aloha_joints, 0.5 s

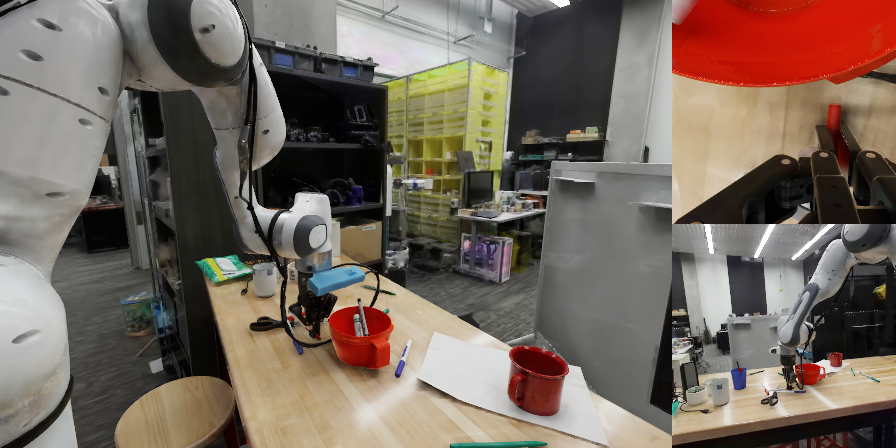R joints -8 21 12 -129 -7 150 -62, 540 41 13, 0 -1 -100, -95 32 0, 10. Camera -44 -406 432, 82 54 -20, 54 -84 -1
[-0.146, 0.366, 0.210, -2.250, -0.131, 2.616, -1.086, 0.11]

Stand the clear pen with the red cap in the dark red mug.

[-0.119, 0.170, 0.203, -2.345, -0.193, 2.585, -1.049, 0.00]
